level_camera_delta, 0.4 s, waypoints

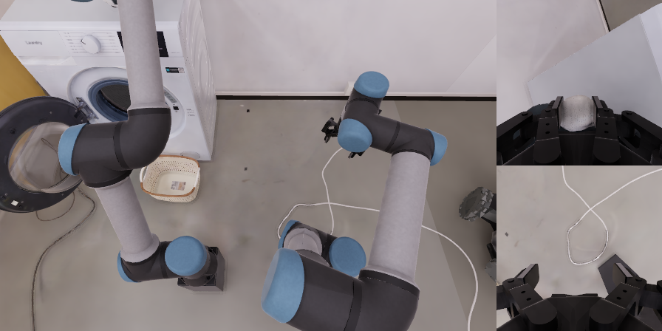R 295 754 483, 1 100 2, 74 0 -67, 85. L -331 407 889, 27 72 63, -30 69 -66, 33. Camera 1373, -1 87 48, 100 1 0

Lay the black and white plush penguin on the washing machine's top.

L500505502500500500467
